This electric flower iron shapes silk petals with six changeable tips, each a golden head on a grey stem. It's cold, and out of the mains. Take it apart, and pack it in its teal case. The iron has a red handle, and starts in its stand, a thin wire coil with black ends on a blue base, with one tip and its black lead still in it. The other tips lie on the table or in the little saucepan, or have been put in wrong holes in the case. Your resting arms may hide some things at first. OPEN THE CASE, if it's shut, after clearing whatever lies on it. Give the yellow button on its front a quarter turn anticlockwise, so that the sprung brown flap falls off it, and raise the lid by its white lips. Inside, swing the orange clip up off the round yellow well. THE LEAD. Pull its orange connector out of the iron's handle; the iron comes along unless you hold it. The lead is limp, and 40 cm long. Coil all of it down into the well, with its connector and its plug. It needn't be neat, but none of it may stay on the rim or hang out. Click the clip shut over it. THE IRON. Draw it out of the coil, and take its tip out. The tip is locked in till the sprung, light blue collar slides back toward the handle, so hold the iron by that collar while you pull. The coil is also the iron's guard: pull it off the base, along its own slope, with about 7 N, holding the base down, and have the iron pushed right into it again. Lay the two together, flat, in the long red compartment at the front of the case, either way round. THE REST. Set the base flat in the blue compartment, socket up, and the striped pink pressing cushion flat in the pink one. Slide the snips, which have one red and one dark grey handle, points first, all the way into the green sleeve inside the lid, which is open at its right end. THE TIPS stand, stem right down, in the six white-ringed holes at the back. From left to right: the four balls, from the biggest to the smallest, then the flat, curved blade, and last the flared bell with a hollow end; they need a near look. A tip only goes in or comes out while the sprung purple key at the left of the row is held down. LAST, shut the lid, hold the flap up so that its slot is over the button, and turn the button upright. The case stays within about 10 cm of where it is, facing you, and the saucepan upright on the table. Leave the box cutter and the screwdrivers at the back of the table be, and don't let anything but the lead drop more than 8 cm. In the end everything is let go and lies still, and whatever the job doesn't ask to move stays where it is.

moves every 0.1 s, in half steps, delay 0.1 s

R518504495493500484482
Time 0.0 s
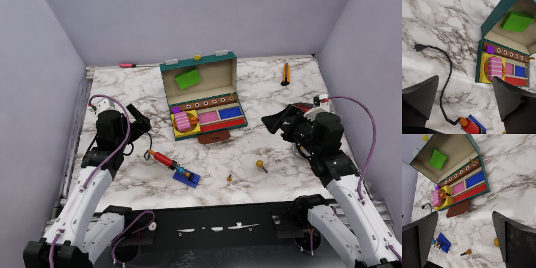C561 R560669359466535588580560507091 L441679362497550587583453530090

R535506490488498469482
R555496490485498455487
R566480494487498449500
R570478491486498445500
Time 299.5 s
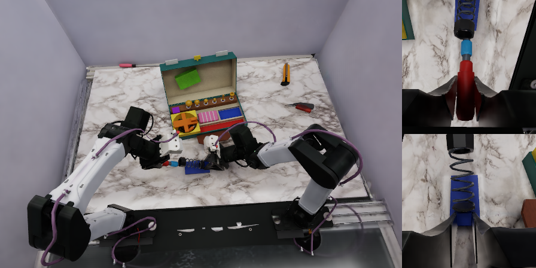C561 R500715338410542493492500600022 L463695332552585508518499402026

R426454503513486515490 L533498510503510490490
R424452501515484519490 L535498508503510488490
R422450499515484521490 L539498508503512486490
R424448499515484521490 L541496507503512486490
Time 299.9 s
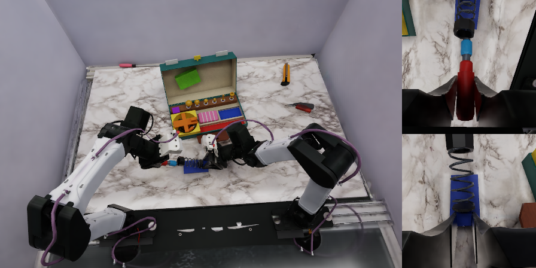C561 R499715339411544492492501600022 L462695332550586509519500402026

R420446499516484523490 L542496505503512484490
R418444497516482523490 L542496505503512484490
R420444497516482523490 L544496505501512482490
R422444497516482523490 L546496505501512482490
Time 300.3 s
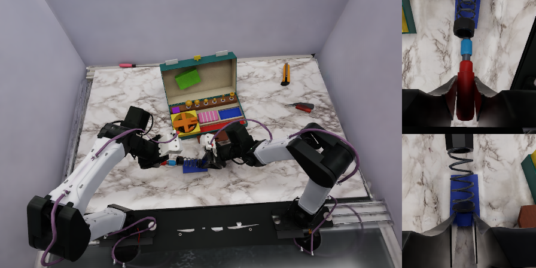C561 R498715340411544492492501600022 L461695333548587510519501402026

R424444495516482525490 L548496505501514480490
R426444495516482525490 L548496505501514480490
R426444495516482525490 L550496505501514480490
R426444495516482525490 L550496505501514480490
R426444495516482525490 L550496505501514480490
R426444495516482525490 L550494505501514480490
R426444495516482525490 L550494505501514480490
R426444495516482525490 L550494505501514480490
R426444495516482525490 L550496505501514480490
R425444493516482525490 L550496505501514478490
R428444495516482525490 L550494505501514478490
R500500500500500500490 L500500500500500500490
hold
hold
R496498498
R496498498
R496500498
R496498498
R496498498
R496498498
hold
hold
L500500500
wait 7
R498500498
R500500500
hold
hold
hold
hold
hold
hold
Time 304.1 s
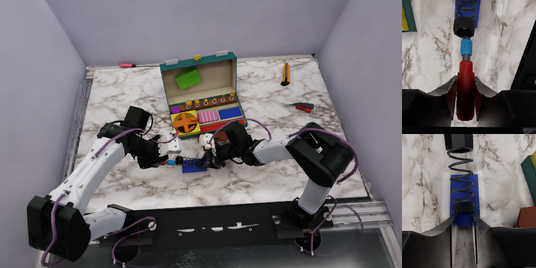C561 R498715340411545492492501600022 L461696333547588510520501402026

L499492490498510494490
L497486482495522488490
L497482490497520490490
L496478500499514492490
R502500504 L499474510504506496490
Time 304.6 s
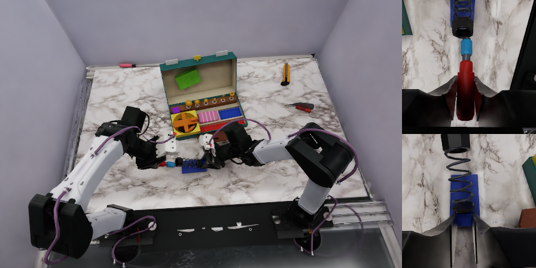C561 R497715339411545492491500600022 L460696332551586505514498401026

R504500504 L497472516
R504500504 L497472516
R502500504 L503474518
R502500504 L507478518
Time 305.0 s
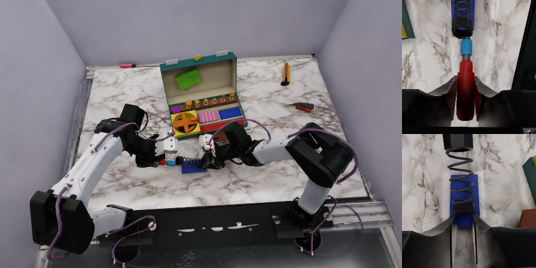C561 R497715339411545491491500600022 L460695333553585504511498401026

R502500504 L507480514
R502500504 L503480512
L503480512
L503480510
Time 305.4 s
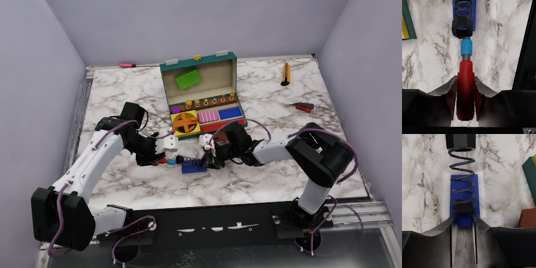C561 R497715339411545492491500600022 L460694334553585504511497401026

L503480510
L503480510
L503482508
L498490502
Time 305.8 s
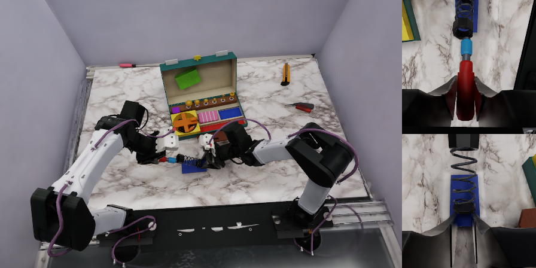C561 R497715339411545492491501600022 L461693335554584505511499401026

L496498498
L494500496
L494500496
L494502496
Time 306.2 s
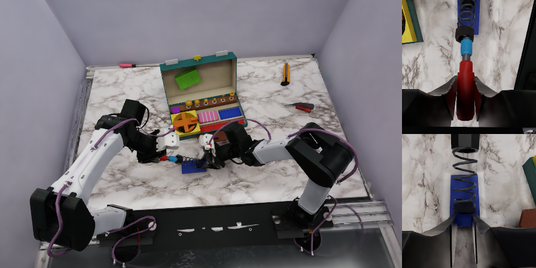C561 R497715339411545491491501600022 L462692335554584506511500401026

L494500498
L494500498
L494500500
L494500500
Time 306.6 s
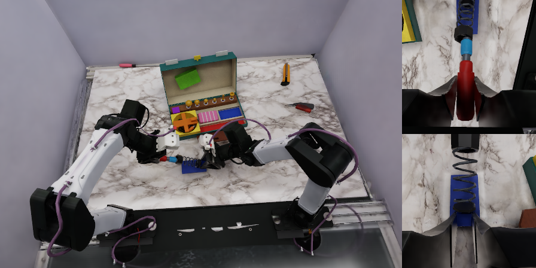C561 R497715339411545491491501600022 L462692335554584505512499401026

L494500502
L496500502
hold
hold
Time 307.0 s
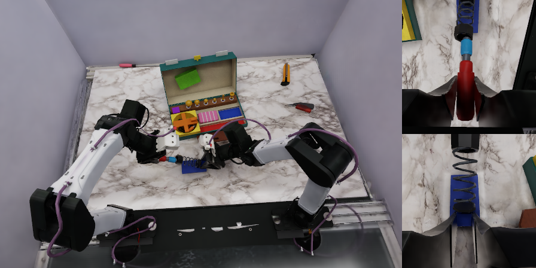C561 R497715339411545491491501600022 L461692335553585506512499401026

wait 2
L498502506
L499504512
L501506512
L505508512
L509510511
L513512511
L517516511
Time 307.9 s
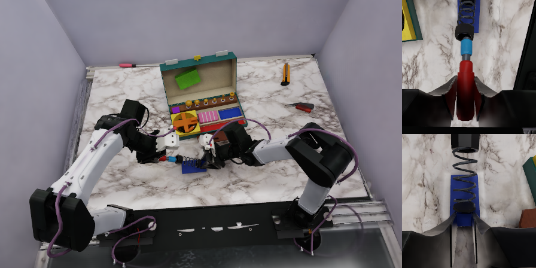C561 R497715339411545491491501600022 L461692335553585506512500401026

L519520509
L516520507
L516524505
L516526503
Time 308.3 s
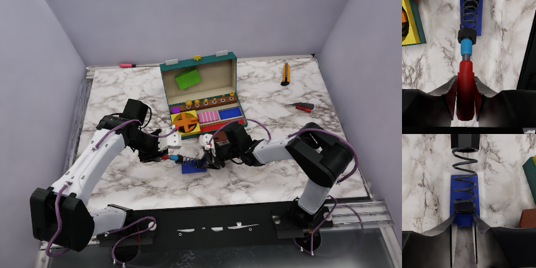C561 R497715339411545491491501600022 L463692337553584508511502401026

L516528501
L512526499
L508526499494498500490
L506526498
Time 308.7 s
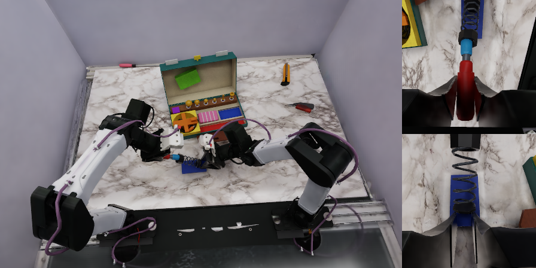C561 R497715339411545491491501600022 L464692337553584508512502401026

L506526498
L506526498
L506520500
L502512500
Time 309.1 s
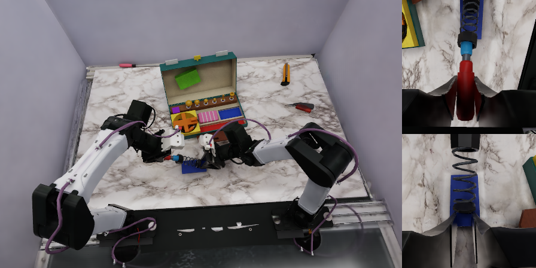C561 R497715339411545491491501600022 L465694337553585507512501401026

L502504500
hold
hold
hold
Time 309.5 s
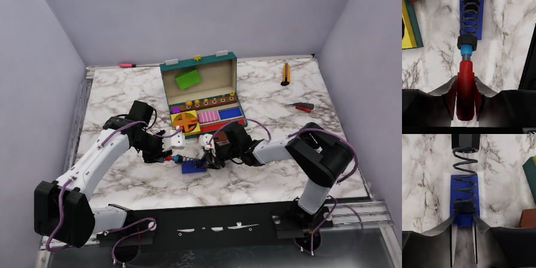C561 R497715339411545491491501600022 L465695337553585507512500401026

L504502498
L510506497
L518510497
L522512499
L524516500
L524516502
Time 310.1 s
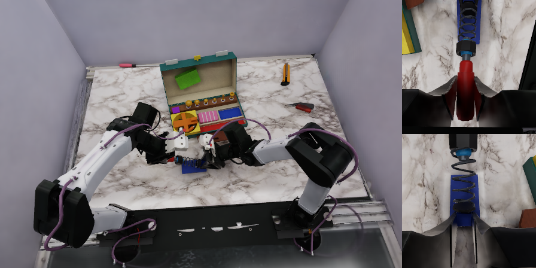C561 R497715339411545491491501600022 L468697336553584506511500401026

L524518502
L522516503
L516512505
L512510505
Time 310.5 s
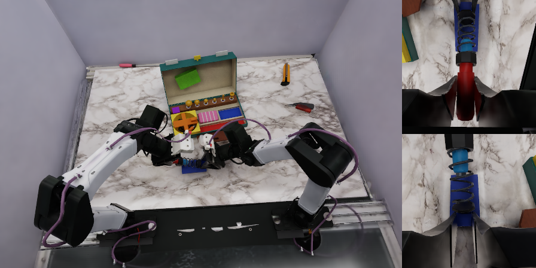C561 R497715339411545491491501600022 L472699336553585505511500401026

L512508507
L514510505
L510508503
L510510503
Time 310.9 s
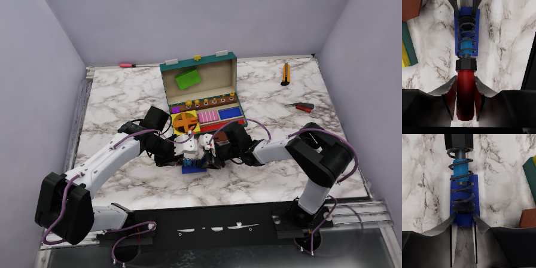C561 R497715339411545491491501600022 L474701336553585506511500401026

L512508503
L512508503
L512508503
L512506503
